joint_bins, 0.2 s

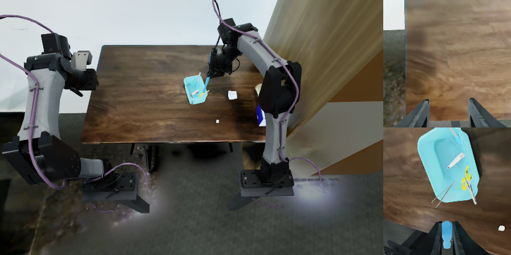R joints 19 121 113 -69 -24 29, 412 -100 179, 6 45 -89, -12 -89 -45, 9. L joints 10 74 76 -62 6 9, 309 347 260, 49 -3 -87, -2 -100 2, 34. Camera -197 1 867, 46 -2 -89, -3 -100 1

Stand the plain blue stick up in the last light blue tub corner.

133 125 118 160 128 88 12 128 128 128 128 128 128 96
